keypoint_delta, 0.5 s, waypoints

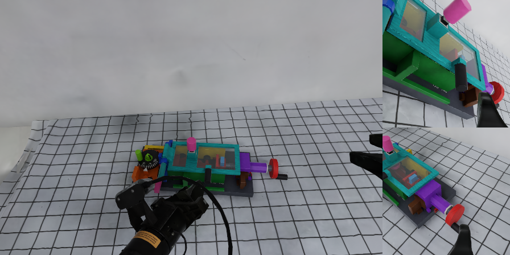R 303 341 262, -51 52 69, 81 1 59, 59. L -14 422 231, 44 33 83, 70 -71 -8, 31. Camera 577, -3 72 69, 100 4 0

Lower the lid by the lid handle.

R500500500497500497504500503 L489472477502504500494510499
